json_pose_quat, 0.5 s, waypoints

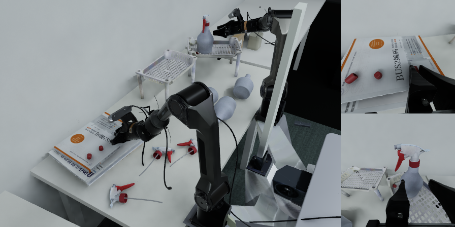R 375 -547 242, 95 10 -30, 10 -100 -2, 59. L 422 193 95, 80 -16 -57, -20 -98 -1, 14. Camera -174 795 834, 41 -67 -62, -85 -52 0
{"right": {"position": [0.375, -0.547, 0.242], "rotation": [0.037, -0.806, -0.033, -0.590], "gripper": 0.059}, "left": {"position": [0.422, 0.193, 0.095], "rotation": [0.042, 0.882, -0.089, 0.460], "gripper": 0.014}}

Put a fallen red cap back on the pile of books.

{"right": {"position": [0.375, -0.549, 0.239], "rotation": [0.035, -0.807, -0.036, -0.588], "gripper": 0.058}, "left": {"position": [0.417, 0.199, 0.088], "rotation": [0.039, 0.890, -0.084, 0.447], "gripper": 0.007}}
